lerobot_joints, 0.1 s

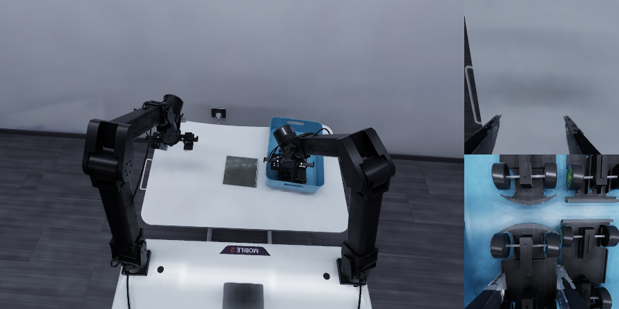R joints 27 115 65 -25 9 31, 362 -153 31, 26 -4 -97, -11 -99 1, 49. L joints -10 109 75 -44 -2 -9, 385 246 103, 17 0 -99, 0 -100 0, 61. Camera -169 36 938, 54 1 -84, 4 -100 1
{"right_j1.pos": 26.8, "right_j2.pos": 115.0, "right_j3.pos": 65.1, "right_j4.pos": -25.5, "right_j5.pos": 9.4, "right_j6.pos": 31.5, "right_grip.pos": 56, "left_j1.pos": -9.8, "left_j2.pos": 108.7, "left_j3.pos": 74.9, "left_j4.pos": -44.2, "left_j5.pos": -2.4, "left_j6.pos": -8.8, "left_grip.pos": 69}

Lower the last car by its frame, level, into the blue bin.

{"right_j1.pos": 26.6, "right_j2.pos": 116.0, "right_j3.pos": 64.5, "right_j4.pos": -23.5, "right_j5.pos": 9.4, "right_j6.pos": 31.5, "right_grip.pos": 40, "left_j1.pos": -9.8, "left_j2.pos": 108.7, "left_j3.pos": 74.9, "left_j4.pos": -44.2, "left_j5.pos": -2.4, "left_j6.pos": -8.8, "left_grip.pos": 68}
